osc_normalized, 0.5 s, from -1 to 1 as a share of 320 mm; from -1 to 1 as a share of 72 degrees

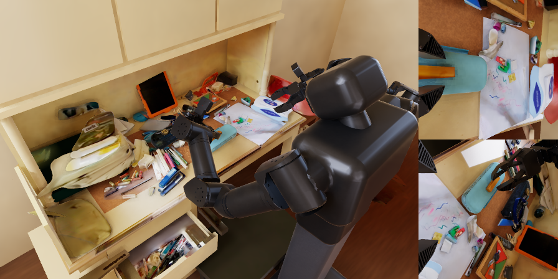R 450 -259 153, 53 61 -59, 76 -65 1, 84. L 553 -11 59, 7 -74 -67, -99 -10 0, 37. Camera -212 686 930, 57 -49 -66, -65 -76 0

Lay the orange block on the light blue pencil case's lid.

[0.000, 0.000, 0.000, 0.000, 0.000, 0.000, -0.79, -0.015, 0.094, 0.154, 0.003, 0.001, 0.001, 0.22]
